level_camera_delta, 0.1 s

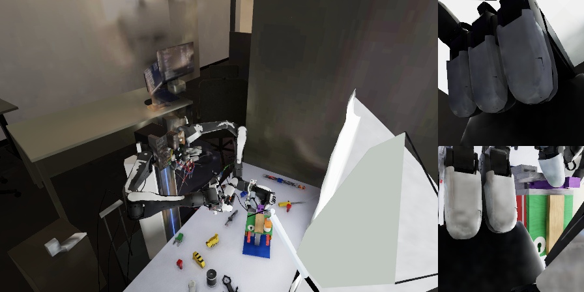R 69 828 950, 75 -11 65, 3 -98 -20, 95, tips 28 134 76, 31 13 84, 22 77 10, 38 76 -3, 52 74 -17. L 203 911 900, -21 -39 -89, 98 -6 -20, 27, tips 33 -94 74, 33 -41 76, 21 -71 12, 36 -70 -1, 51 -70 -13. Camera 1092, 0 53 85, 100 0 0

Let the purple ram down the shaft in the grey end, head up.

R500500500 L500505500500500500473t500500500i500500500
